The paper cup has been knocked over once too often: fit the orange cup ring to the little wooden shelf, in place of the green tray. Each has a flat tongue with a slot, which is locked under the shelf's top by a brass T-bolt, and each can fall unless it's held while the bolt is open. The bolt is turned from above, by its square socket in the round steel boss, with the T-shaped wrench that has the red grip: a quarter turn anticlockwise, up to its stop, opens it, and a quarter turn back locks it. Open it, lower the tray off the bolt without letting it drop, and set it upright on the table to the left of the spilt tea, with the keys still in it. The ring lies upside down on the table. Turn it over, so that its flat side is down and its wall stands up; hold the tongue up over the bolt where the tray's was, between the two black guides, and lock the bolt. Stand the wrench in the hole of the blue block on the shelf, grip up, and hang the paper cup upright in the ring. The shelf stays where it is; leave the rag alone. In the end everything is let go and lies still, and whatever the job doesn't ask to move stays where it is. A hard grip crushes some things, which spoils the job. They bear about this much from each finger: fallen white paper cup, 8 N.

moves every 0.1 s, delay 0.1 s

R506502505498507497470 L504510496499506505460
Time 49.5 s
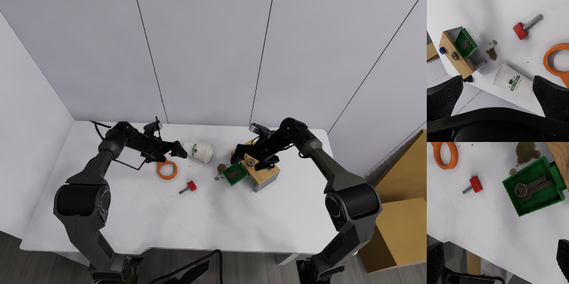C556 R530695359448585499585552505100 L470699368561579510421559516100

R511504510496513493470 L508520493498513510460
R516506516495519490483 L511527491497518514474
R518505519495522489500 L511529491497520515493
R519504521497523490500 L510528490498520516500
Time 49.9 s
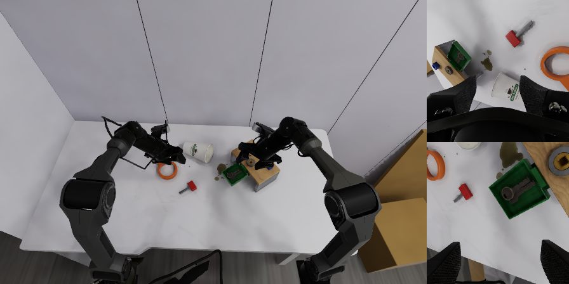C556 R533697361454589501589545491071 L472706366553585501418551525061

R519503521497524490500 L509527489498521516500
R519502522498525490500 L508526490499521516500
R520501522499525491500 L508525492499521517500
R520500522500525491500 L507524493499520517500
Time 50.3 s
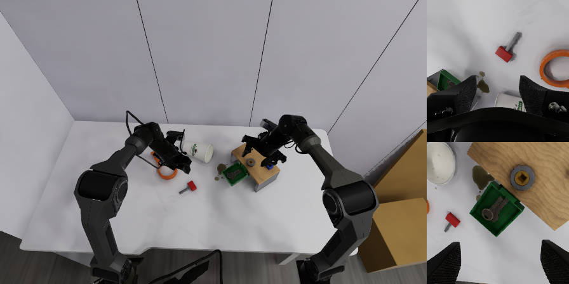C556 R540699367467594507588534466071 L475716363536593490418537544060

R520499523501525492500 L506523495500520517500
R520498523502525493500 L505522496500520517500
R521497523503526493500 L505521497501520517500
R521496523504526494500 L506520498502520516500
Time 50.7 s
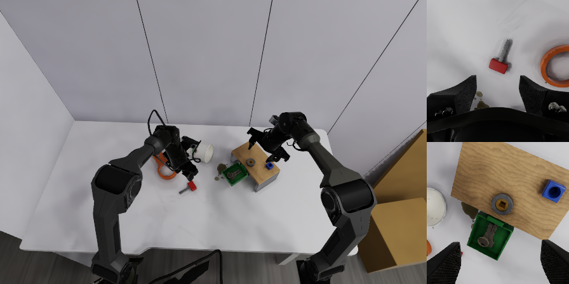C556 R546699373479597514578526443071 L478724361515598484425522562060

R521495524505526494500 L506519499502520516500
R514495517504517496500 L504511500502514511500
R512495516504515497500 L504509501502512511500
R511494515504514497500 L504508502502511510500
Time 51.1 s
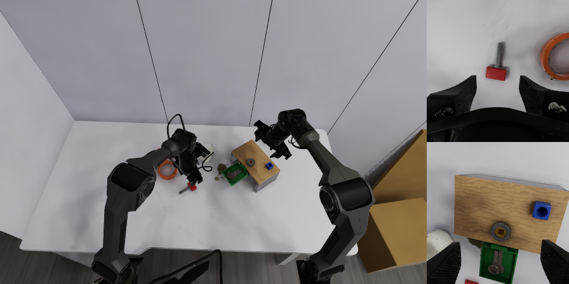C556 R552698379489597521563523426071 L480730361497599485436510576060

R512495514504514497500 L505508502502511510500
R508496510504510498500 L503508501501509507500
R504497506503505499500 L501507500501505505500
R501497504 L500507500500503504500
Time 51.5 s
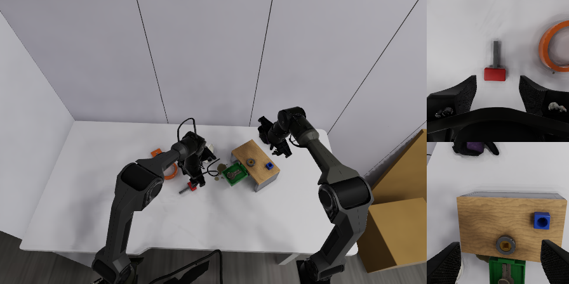C556 R555697382495597525553523419071 L481733361487598487444503583060

R500497503 L501507501500503503500
R499498503 L502508501500503503500
R499498503 L502507501500503502500
R499498502 L502504501
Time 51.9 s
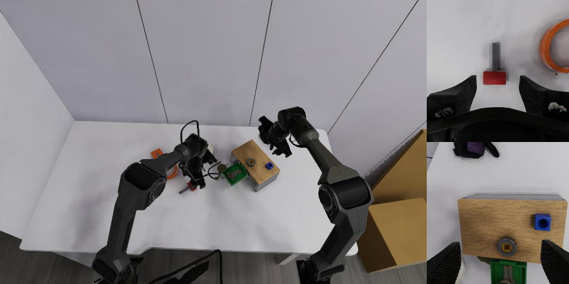C556 R556697382496597525553524419071 L481736361483598487446502584060

R499498502 L502501502
L503499502
L503499502
L503499502
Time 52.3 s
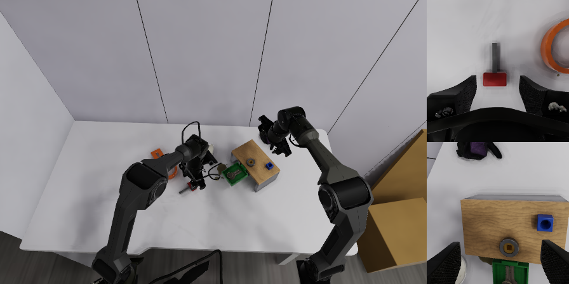C556 R555697383496596527553525419071 L481737361482597486447502585060

L502499502
L502499502
hold
hold
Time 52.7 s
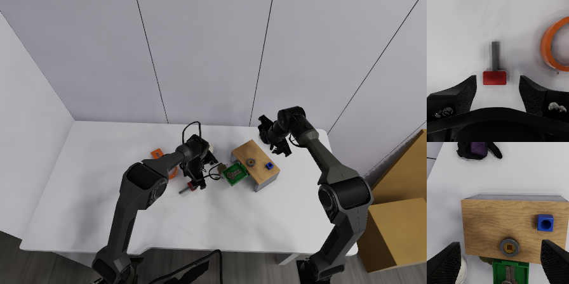C556 R555697383496596527553525419071 L482737361482598487447501585060

hold
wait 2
L501513499500499500500
L502525499500498499500
L502528499
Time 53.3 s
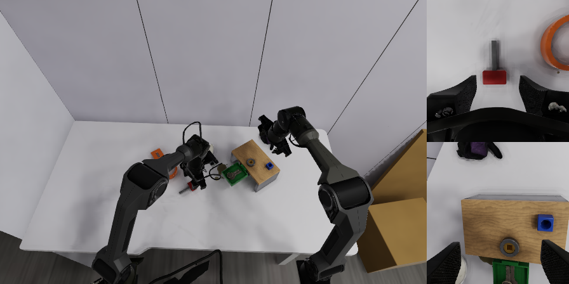C556 R555697383496596527553525419071 L482739362482598488448501585060

L500526497
L499516496
L498508496
L498503497500498500460
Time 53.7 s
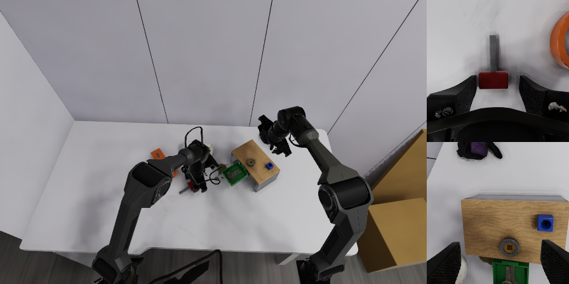C556 R555697383496596527553525419071 L483745362483598488447501585060

L498502496499498500460
L498502496499498501460
L498502496499499501460
L498502496499499501460
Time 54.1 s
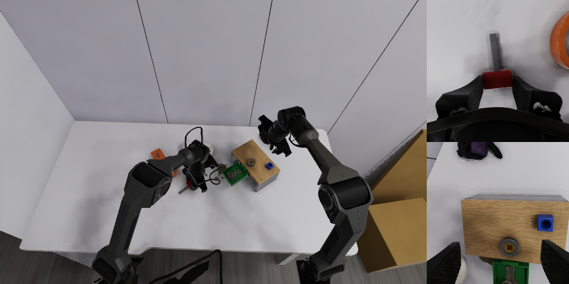C556 R555697383496596527553525419071 L483746362483598489447501585041

L498502496499500500460
L499488497
L499473499501500500490
L503471504507499498490
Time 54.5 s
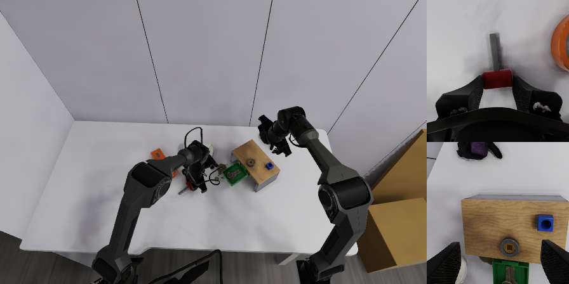C556 R555697383496596527553525419071 L482745361483598488446501584041

L507471511515499495490
L513475518521499492490
L517477523525499489490
L521474526526500487490
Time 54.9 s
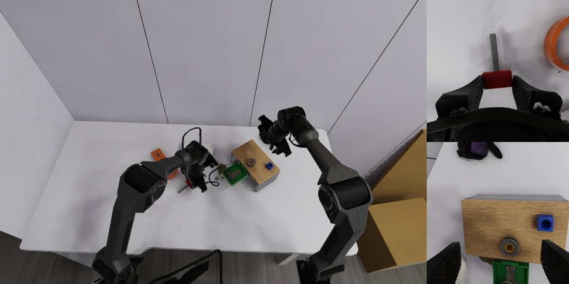C556 R555697383496596527553525419071 L483739362487599499445493583041

L523471526526500486490
L527468526525501484490
L529466525525501483490
L531464524524502481490
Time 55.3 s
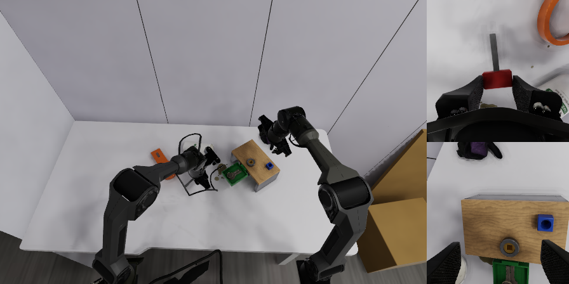C556 R555697383496596527553525419071 L489733368500597524442481579041

L533462523523502480490
L534460522521503479490
L535458520520504478490
L536456518519504477490
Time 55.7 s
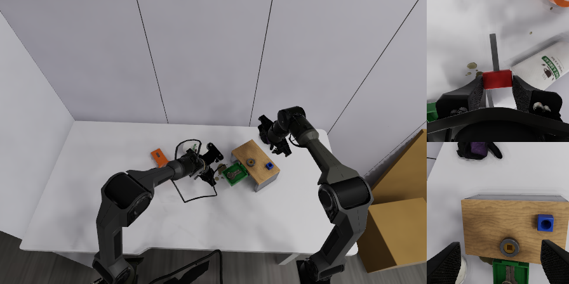C556 R555697383496596527553525419071 L498726373518588543439476576041

L537455517519505476490
L537454515517505475490
L536453513516506474490
L534453511515506474490
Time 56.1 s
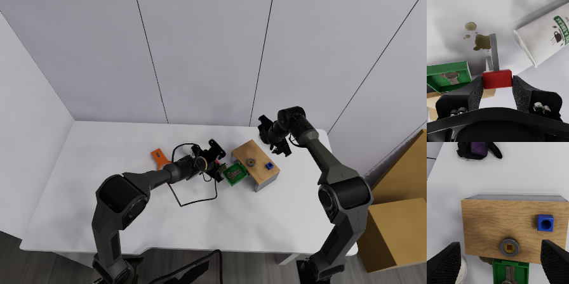C556 R555697383496596527553525419071 L508717376539574555437478575041

L533452510513507473490
L530453509512508473490
L528453507510508473490
L525456504508509474490
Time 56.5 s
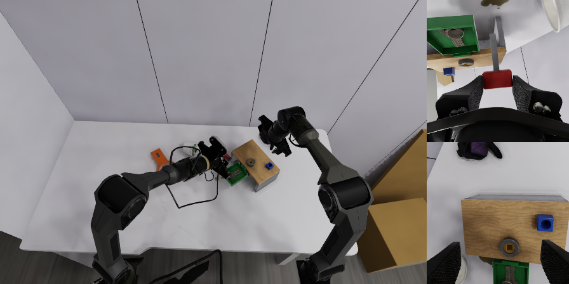C556 R555697383496596527553525419071 L518707377561554558438487577041

L523460501506510474490
L525472500505509478490
L528482500504507483490
L528492503503504489490
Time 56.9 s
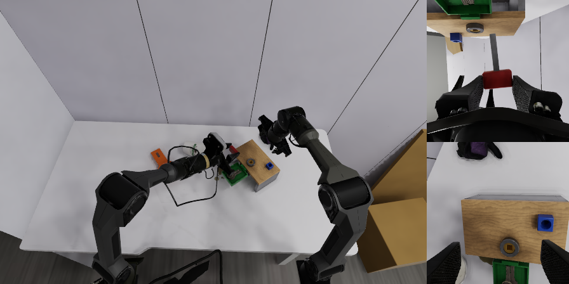C556 R555697383496596527553525419071 L524699377577535554443498582041

L528494506504502493490
L525493507504501495490
L521491507505500496490
L517490507505500496490
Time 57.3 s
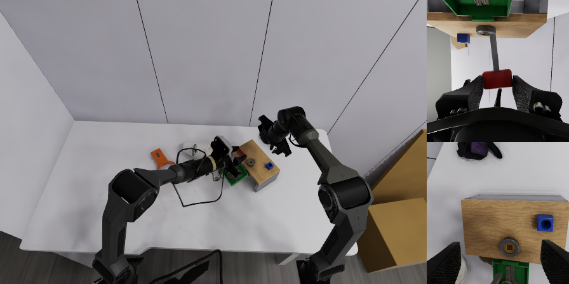C556 R555697383496596527553525419071 L531703377579532551445502583041

L515489506505500496490
L513488506505500496490
L513487506505500496490
L513487506505500496490
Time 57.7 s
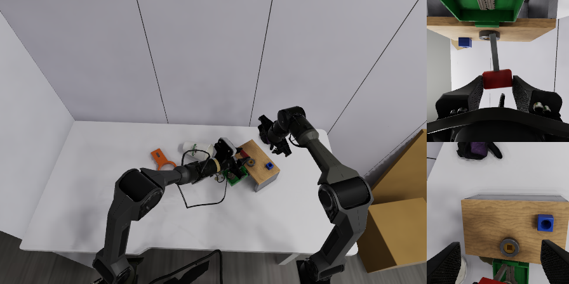C556 R555697383496596527553525419071 L535706377579532552445502583041

L513487506505501497490
L511486506504501497490
L509485506504500496490
L507484505504500497490
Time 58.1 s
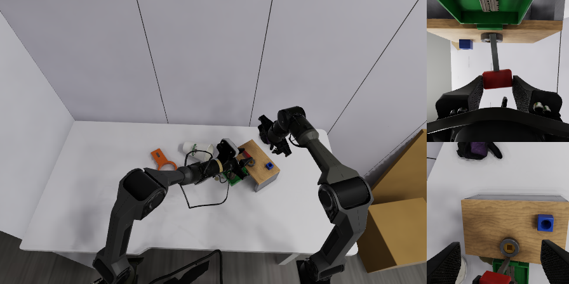C556 R555697383496596527553525419071 L537707377580532552445502583041

L506484505504500497490
L505484506504500497490
L505484506504500497490
L504486505504500497490
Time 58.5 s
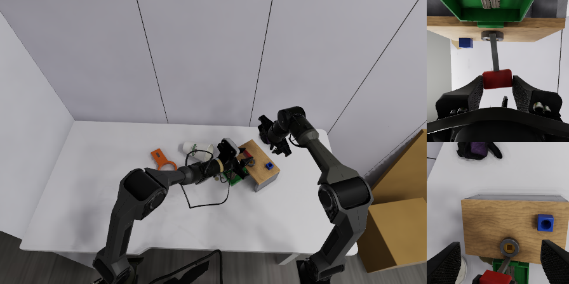C556 R555697383496596527553525419071 L537706377580531552445502583041

L503490503503500498490
L501494501
L501497500
L500498500
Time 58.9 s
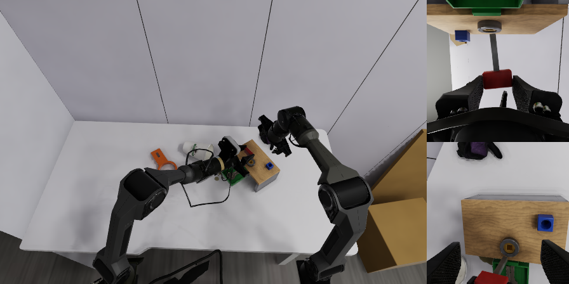C556 R555697383496596527553525419071 L538704378580528553445501583041

hold
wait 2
L503500499502500501490
L505502498505500501490
L508503497507500502490
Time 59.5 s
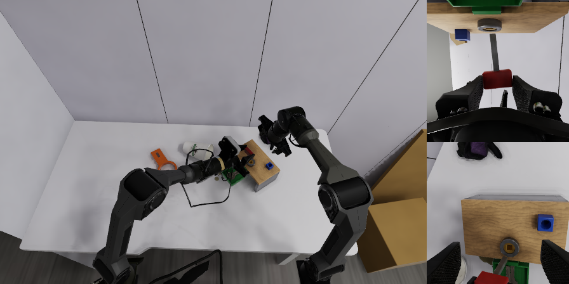C556 R555697383496596527553525419071 L539703378580527553445499583041

L507504498505500502490
L506507500503500502490
L506508502
L504507502
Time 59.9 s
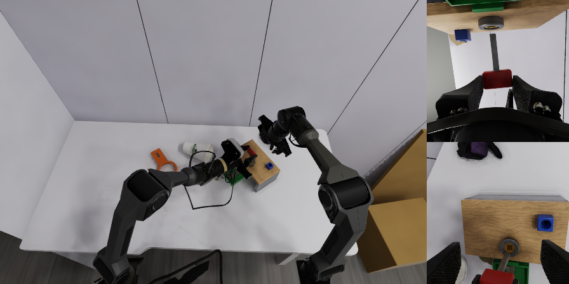C556 R555697383496596527553525419071 L541703378580525554445494583041

L502506500
L501504500
L501504500
L501504500
